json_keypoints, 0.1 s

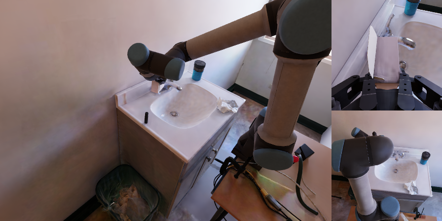R 523 138 153, 21 -65 -73, -95 -32 1, 31. Camera 28 716 626, 44 -61 -65, -74 -66 12
{"arm": {"points": [497.6, 215.9, 240.8, 547.3, 146.5, 152.8, 499.4, 130.0, 153.2]}}

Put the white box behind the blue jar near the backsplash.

{"arm": {"points": [454.2, 161.6, 298.8, 490.1, 87.2, 211.2, 471.2, 80.7, 211.2]}}
